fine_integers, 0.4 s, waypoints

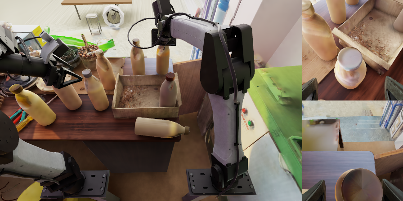R 567 -76 191, 76 0 -64, -1 -100 0, 60. L 305 252 227, 49 -59 -64, -76 -65 2, 74. Camera -97 -19 568, 62 0 -78, -1 -100 -2
56704,-7597,19106,28475,-99,13236,6028,30515,25218,22721,23198,-10651,10743,7366

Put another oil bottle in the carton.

56944,-7942,19240,28519,83,13318,2038,30530,25236,22706,23205,-10629,10737,7408
